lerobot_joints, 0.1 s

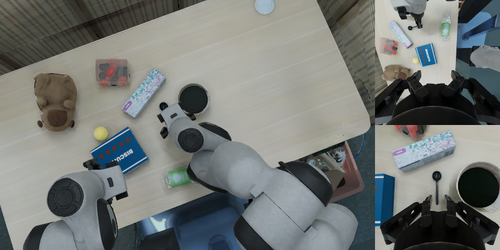R joints 40 25 -13 -139 -25 182 -5, 486 18 41, 32 8 -94, 24 -97 0, 36. L joints 1 -41 1 -152 1 113 45, 339 258 329, 5 1 -100, -100 -2 -5, 85. Camera 298 20 1326, 13 -3 -99, -30 -95 -1
{"right_j1.pos": 39.9, "right_j2.pos": 24.8, "right_j3.pos": -13.4, "right_j4.pos": -138.7, "right_j5.pos": -24.7, "right_j6.pos": 182.0, "right_j7.pos": -5.3, "right_grip.pos": 42, "left_j1.pos": 0.7, "left_j2.pos": -41.5, "left_j3.pos": 0.8, "left_j4.pos": -152.2, "left_j5.pos": 1.0, "left_j6.pos": 113.2, "left_j7.pos": 44.7, "left_grip.pos": 100}

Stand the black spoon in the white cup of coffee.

{"right_j1.pos": 42.2, "right_j2.pos": 25.5, "right_j3.pos": -15.3, "right_j4.pos": -139.4, "right_j5.pos": -24.8, "right_j6.pos": 183.5, "right_j7.pos": -4.2, "right_grip.pos": 42, "left_j1.pos": 0.7, "left_j2.pos": -41.5, "left_j3.pos": 0.8, "left_j4.pos": -152.2, "left_j5.pos": 1.0, "left_j6.pos": 113.2, "left_j7.pos": 44.7, "left_grip.pos": 100}
